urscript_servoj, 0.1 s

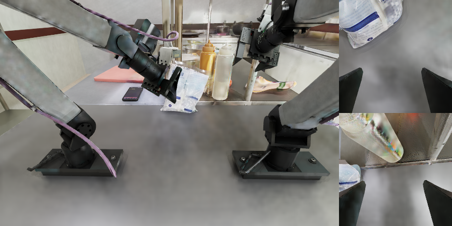R joints -6 56 44 -21 -11 10, 307 -254 184, 84 11 -53, -3 -97 -25, 87. L joints -42 67 37 -13 5 2, 224 39 98, 49 -56 -67, -73 -68 3, 86. Camera -318 4 339, 86 4 -50, 3 -100 -2
servoj([-0.1073, 0.9712, 0.7708, -0.3737, -0.1977, 0.1686]) # right
rq_move(1) # right
servoj([-0.7354, 1.1695, 0.6496, -0.2257, 0.0880, 0.0347]) # left
rq_move(2) # left

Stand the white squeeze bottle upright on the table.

servoj([-0.0004, 0.9692, 0.8474, -0.4000, -0.1022, 0.0721]) # right
servoj([-0.8433, 1.1356, 0.6007, -0.1843, 0.0164, -0.0111]) # left
rq_move(0) # left
